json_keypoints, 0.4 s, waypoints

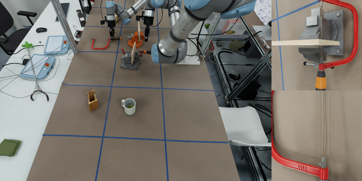R 660 -169 27, -2 42 -91, -2 -91 -41, 24. L 337 65 200, 8 52 -85, -11 -84 -53, 53. Camera 378 1110 998, 3 -57 -82, -100 -4 0
{"right": {"points": [662.5, -219.2, 135.9, 660.2, -149.3, 35.9, 659.3, -189.4, 17.6]}, "left": {"points": [327.9, 1.9, 301.4, 333.3, 34.0, 180.4, 341.3, 95.1, 218.7]}}

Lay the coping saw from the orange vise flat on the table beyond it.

{"right": {"points": [662.4, -227.6, 160.9, 660.4, -151.3, 63.9, 659.1, -204.2, 39.7]}, "left": {"points": [330.5, 28.9, 256.5, 336.2, 61.0, 135.4, 344.2, 122.1, 173.7]}}
